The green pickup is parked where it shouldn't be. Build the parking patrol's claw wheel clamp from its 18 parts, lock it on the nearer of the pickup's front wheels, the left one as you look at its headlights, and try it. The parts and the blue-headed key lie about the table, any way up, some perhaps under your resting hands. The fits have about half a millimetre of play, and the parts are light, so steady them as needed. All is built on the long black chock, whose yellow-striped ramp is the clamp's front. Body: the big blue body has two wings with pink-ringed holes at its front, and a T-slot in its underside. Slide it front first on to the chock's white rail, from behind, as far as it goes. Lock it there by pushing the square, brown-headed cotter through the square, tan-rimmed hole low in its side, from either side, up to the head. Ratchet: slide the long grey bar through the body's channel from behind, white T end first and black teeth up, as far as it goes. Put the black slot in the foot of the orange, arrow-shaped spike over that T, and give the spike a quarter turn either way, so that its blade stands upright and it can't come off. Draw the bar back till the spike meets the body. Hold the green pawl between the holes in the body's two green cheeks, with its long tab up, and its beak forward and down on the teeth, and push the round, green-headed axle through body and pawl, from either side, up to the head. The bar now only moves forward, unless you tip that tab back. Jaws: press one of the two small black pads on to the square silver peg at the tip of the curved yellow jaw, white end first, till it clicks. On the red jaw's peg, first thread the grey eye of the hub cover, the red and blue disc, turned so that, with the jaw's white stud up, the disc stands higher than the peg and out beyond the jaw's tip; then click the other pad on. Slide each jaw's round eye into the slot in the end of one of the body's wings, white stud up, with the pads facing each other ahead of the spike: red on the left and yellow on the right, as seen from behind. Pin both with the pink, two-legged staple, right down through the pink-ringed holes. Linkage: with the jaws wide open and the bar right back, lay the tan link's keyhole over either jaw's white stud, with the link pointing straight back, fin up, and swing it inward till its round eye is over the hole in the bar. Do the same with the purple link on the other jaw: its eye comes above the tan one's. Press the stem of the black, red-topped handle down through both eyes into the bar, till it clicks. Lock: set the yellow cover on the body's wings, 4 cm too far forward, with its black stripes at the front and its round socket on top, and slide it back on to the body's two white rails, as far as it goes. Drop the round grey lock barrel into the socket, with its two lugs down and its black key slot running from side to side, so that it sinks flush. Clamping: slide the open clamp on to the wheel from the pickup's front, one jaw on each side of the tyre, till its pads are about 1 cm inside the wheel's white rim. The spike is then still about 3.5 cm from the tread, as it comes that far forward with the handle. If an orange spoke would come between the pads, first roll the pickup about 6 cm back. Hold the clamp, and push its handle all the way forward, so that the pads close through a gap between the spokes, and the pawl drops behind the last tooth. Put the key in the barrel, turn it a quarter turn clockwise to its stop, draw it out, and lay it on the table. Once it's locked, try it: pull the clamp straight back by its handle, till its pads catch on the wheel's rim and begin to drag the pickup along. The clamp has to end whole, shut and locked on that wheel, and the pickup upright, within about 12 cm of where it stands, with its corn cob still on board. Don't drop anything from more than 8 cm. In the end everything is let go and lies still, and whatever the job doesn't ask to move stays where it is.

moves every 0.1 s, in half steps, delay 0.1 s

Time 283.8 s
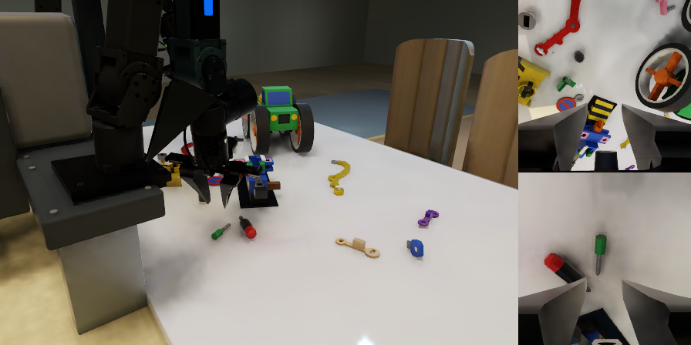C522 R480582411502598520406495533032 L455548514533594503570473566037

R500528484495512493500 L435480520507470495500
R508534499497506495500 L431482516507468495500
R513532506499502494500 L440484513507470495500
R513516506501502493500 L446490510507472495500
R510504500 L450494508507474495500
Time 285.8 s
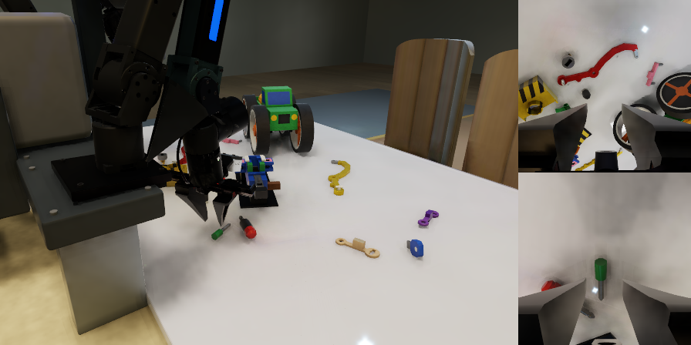C522 R479589409505598517408498539032 L424545517533591525532465588037

R504500495 L502494507
R507500495 L502494507
R507500495 L502494507
R504500495 L502494507
R504500495 L502494507
R505500494 L501494506
R505500494 L500496503
R504500495
R505500497
R507500495
R505512497
R505524497
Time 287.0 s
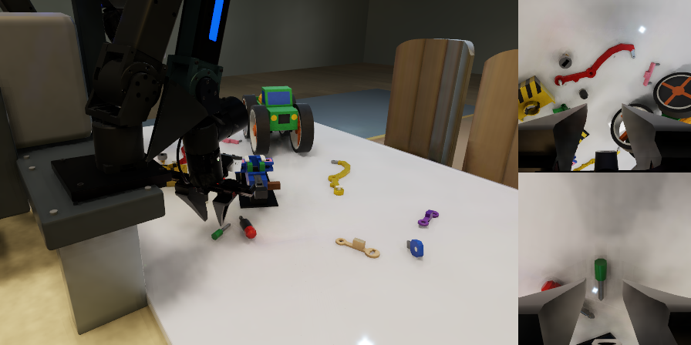C522 R479589409505598517408498539032 L424544517533591526531463588037

R507526498
R510518500
R510514500
R507514501
R506516499
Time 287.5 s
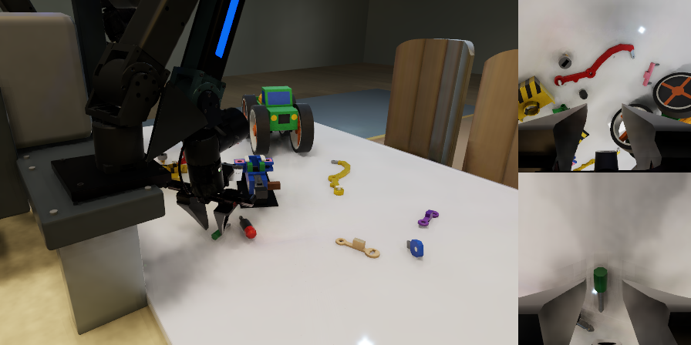C522 R479594409505598517408498540032 L424544517533591526531463588037

R507516498
R505512497
R505506497
R504502495
R505500494497500497473
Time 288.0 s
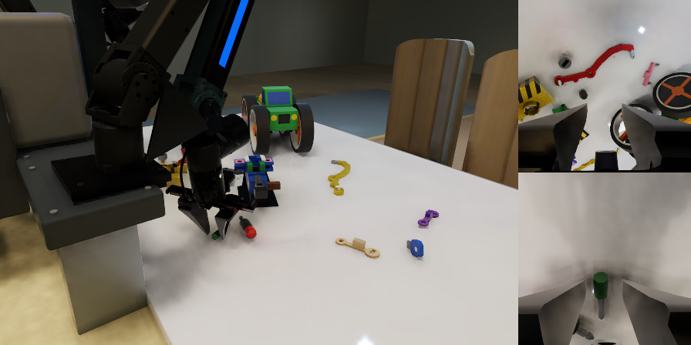C522 R480597410506598517408498540032 L424544517533591526531463588037

R503502493497500497473
R502502494497500497486
R502500494497498497493
R503500493497500497493
R503500493497500497493
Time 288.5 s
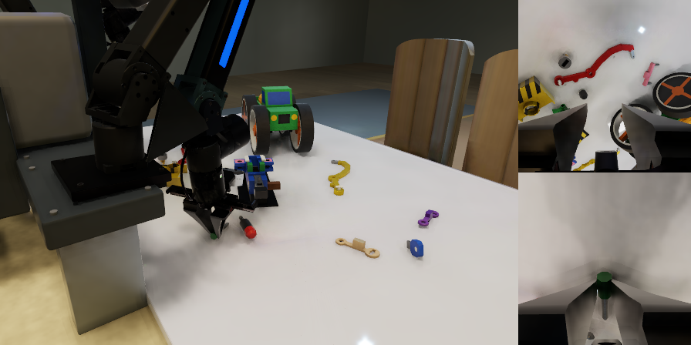C522 R480597410506598517408498540012 L424544517533591526531463588037

R502500494
R502500494
R502500494
R502500494
R503500493
R503500493
R502500494
R502500494
R503500493
R503500493
R502500494
R502500494
R502500494
R501478498498496499490
R501454506500492500490
R497464510497478500490
R490484510493464502490
R490498512492458501490
R495502516496456499490
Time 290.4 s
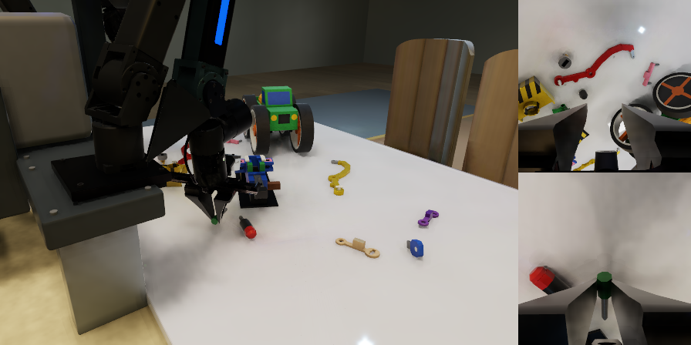C522 R480590414503598519403498526012 L424544517533591526531463588037

R495504516496456499490
R493504518496456499490
R492504517497454500490
R492504517497456500490
R492504517497456500490
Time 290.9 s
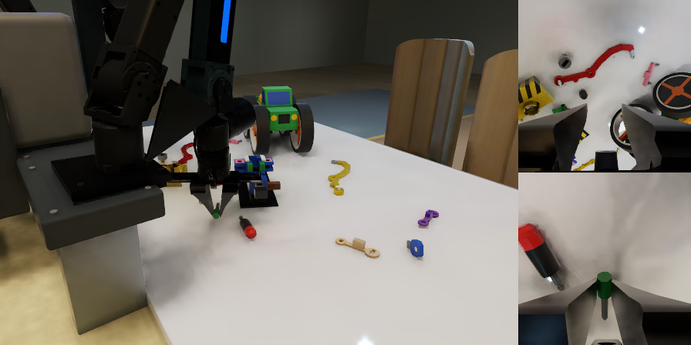C522 R479591419497598518400498493012 L424544517533591526531463588037

R491504518498454499490
R491510514498460499490
R491516508497470500490
R493516505499478502490
R496510502499484502490
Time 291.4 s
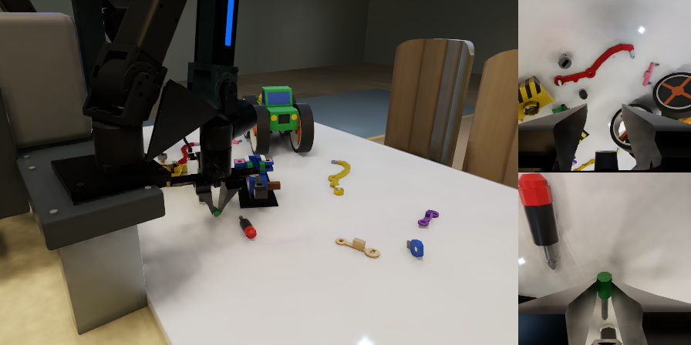C522 R478593424492598517406499465012 L424544517533591526531463588037

R498512499500490500490
R498516496
R498518496
R498514499
R500508500
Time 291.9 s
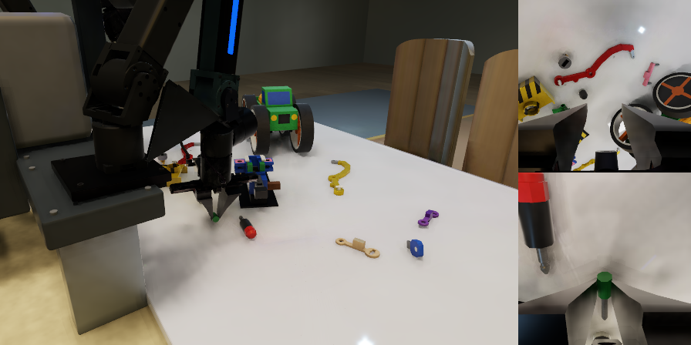C522 R478596424491598516408498461012 L424544517533591526531463588037

hold
hold
hold
R500502497
hold
R498502499497500500517
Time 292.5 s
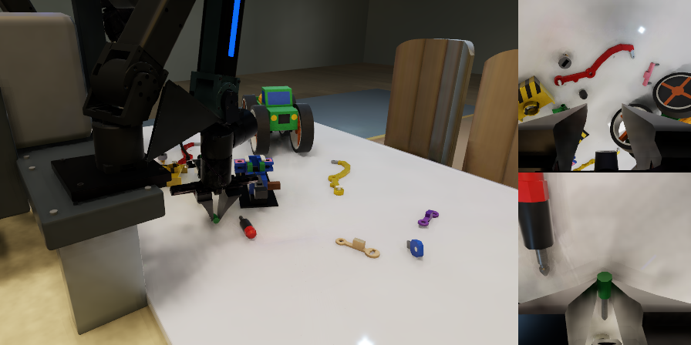C522 R478597424491598517408499460012 L424544517533591526531463588037

R498502499497500500517
R498500496497500500513
R498500493
R499500494
R499500494
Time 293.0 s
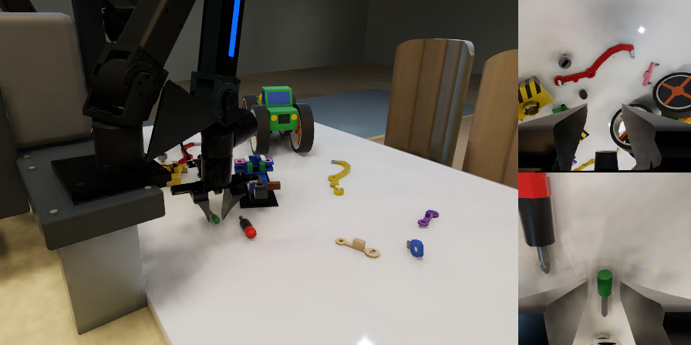C522 R478597425491598517408499460028 L424544517533591526531463588037

R499500494
R500500497
hold
hold
R501500496
R501500496
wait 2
R504476495 L511502499493486499500
R505452494501500498500 L523504498484474497500
R521442496503510497500 L527506499481468495500
R534442496504518495500 L523506498481466495500
R532454498503518497500 L515506497484474497500
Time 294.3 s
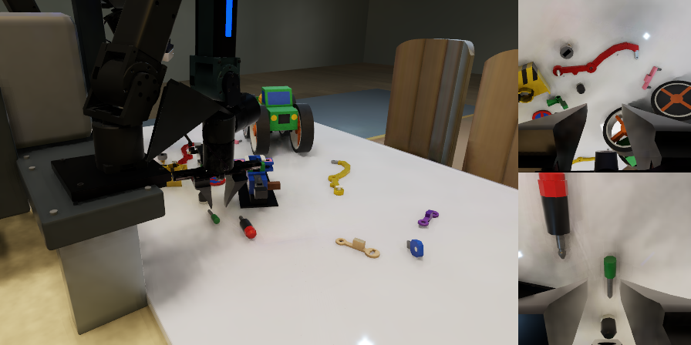C522 R481588425493598519407501463028 L428545517531592523517471594037

R535456495504520495500 L518506497486474499500
R543450494504526495500 L521508494484472500500
R542456496502524494500 L517506495487474500500
R540454491503524493500 L517508495487474500500
R544448487505526494500 L519510495484472500500
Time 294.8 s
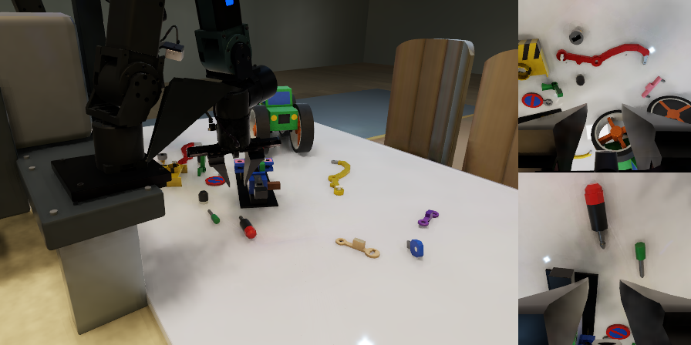C522 R490576424501597524402506481028 L433547516528594518498482598037

R541454487505524494500 L518508494487476500500
R537454483503526493500 L518510494487474500495
R539446480505528491500 L519512492486470501495
R535454482503524493500 L518510494489474501500
R533452478505524494500 L518512494489472501500
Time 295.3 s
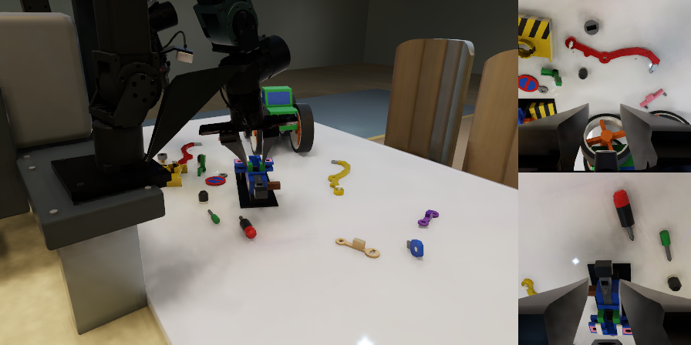C522 R499564421513596527401513501028 L438549514525596513478493597033

R535444472506528492500 L519514492487470503500
R532452477506524492500 L515512494489474504500
R525452472506526492500 L516514493489474504500
R526444465505528491500 L519518489489470504500
R523452472505524491500 L515514491492474504500
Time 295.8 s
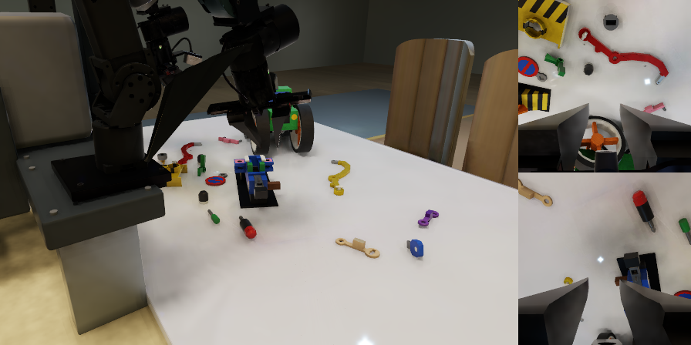C522 R506553414523593528404517522028 L443552512522597509458501591033

R517460473503522493500 L518516491491470505500
R515458471505522494500 L523520490489464507500
R514470480502516494500 L525526485488460508495
R509486495501506496500 L524528483488458508495
R507494501 L521530484490458510500
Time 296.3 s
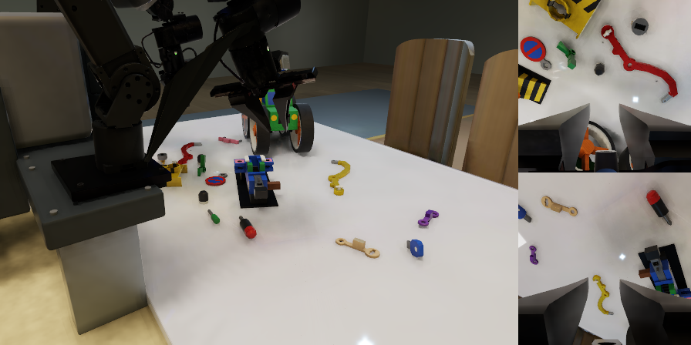C522 R508545408531591526409521536028 L449557509517599504436507577030

R507494501 L521530484491458511500
R507494501 L521532481492456509500
R507494503 L519532479494456511500
R506494502 L519534479496458512500
R507494501 L518536481496458512500
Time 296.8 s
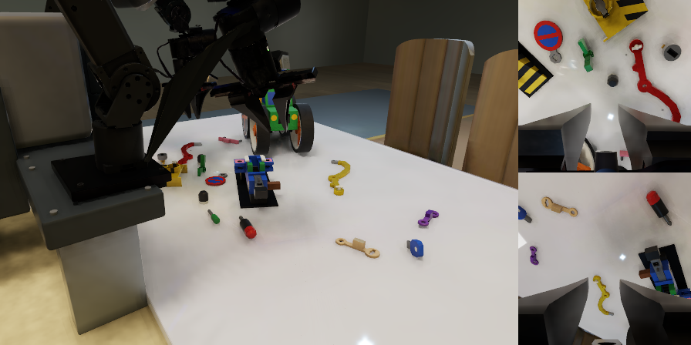C522 R508545408531591526409521536028 L456564503510600500415508552028

R507494501 L512538479497456513500
R506494502 L512538476497456513500
R506494502 L507542482500462513500
R506494502 L503542487501472511500
R507494503 L499538494502478510500
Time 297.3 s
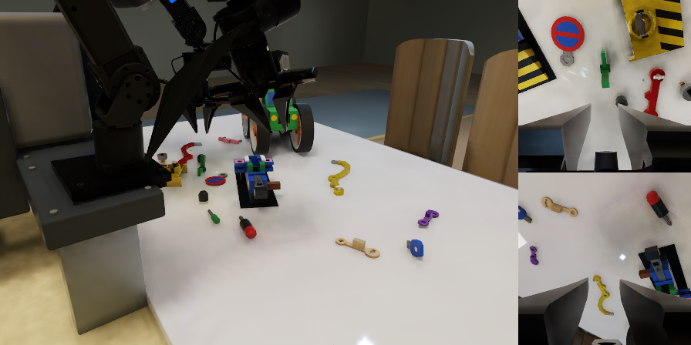C522 R508545408531591526409521536028 L461572497503600498403503524028

R509494502 L498528499502484507500
R507496501 L496524502503492505500
R506494502 L493522505505498504500
R506494502 L493522505
R507494501 L491522505
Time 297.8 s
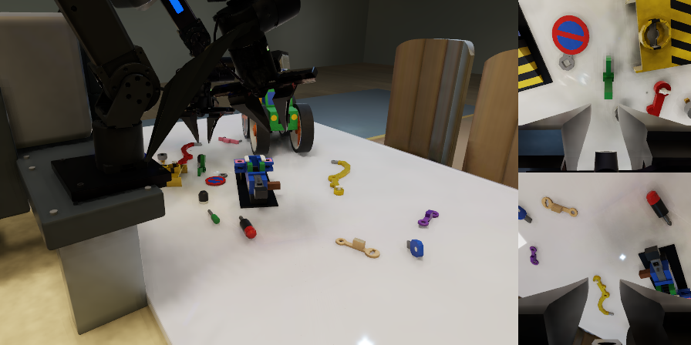C522 R508545408531591526409521536028 L462578495501600497401502515028

R507496501 L488522506503500505500
R506496502 L488522506503500505500
R506496502 L489518504503500505500
R506496502 L489512504
R507496501 L488508506503500505500
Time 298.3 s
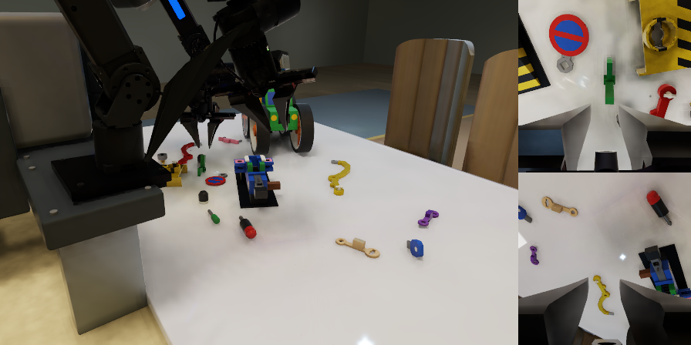C522 R508545408531591526409521536028 L462581495501600497401502515028

R507496501 L489506507
R506496502 L489506504
R506496502 L489506504
R506496502 L489506504
R506496502 L488506506
R507496501 L489506507
R507496501 L492504504
R506496502 L492504504
R506496502 L492504504
R507496501 L492504504
R507496501 L492504504
R507494503 L492502504
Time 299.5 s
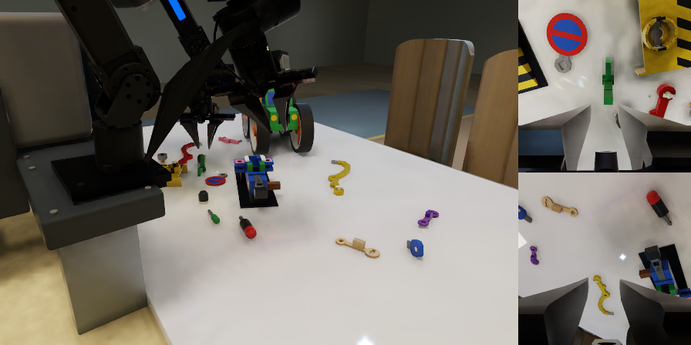C522 R508545408531591526409521536028 L462582496501600498401501515028

R506496502 L493502502
R506494502 L494502501
R506494502 L497502500
R506496502 L497500500
R507496501 L496500502
R507496501 L496500502
R506496502
R506496502
R506496502
R507496501 L497514500
R507496501 L497524500
R506496502 L498528499
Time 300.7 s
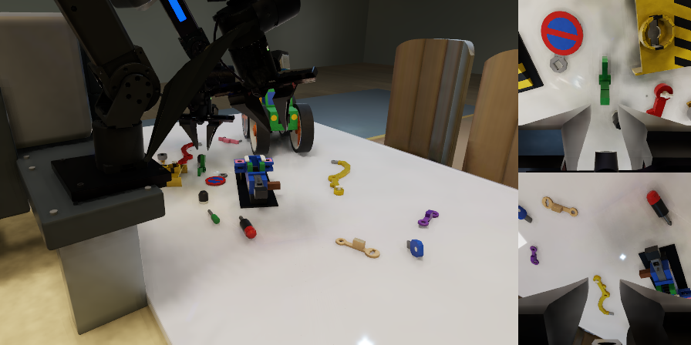C522 R508545408531591526409521536028 L461583496499600499401499515028

R506496502 L502520501
R506496502 L503516500
R506496502 L503516500
R507496501 L502518501
R507496501 L502518501
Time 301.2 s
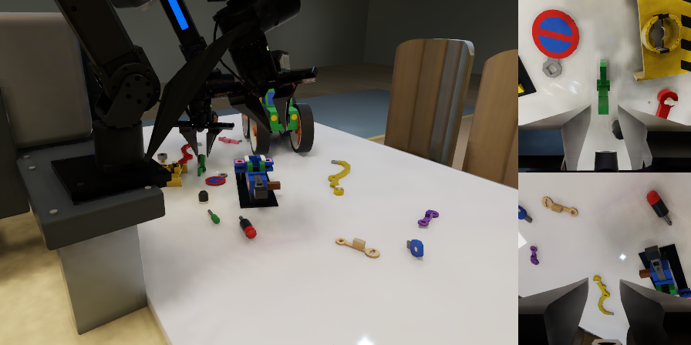C522 R508545408531591526409521536028 L461588496499600499401499515028

R506496502 L503514500
R506496502 L503508500
R506496502 L503504500
R506496502 L503502500501500498472
R507496501 L502502501500500500472
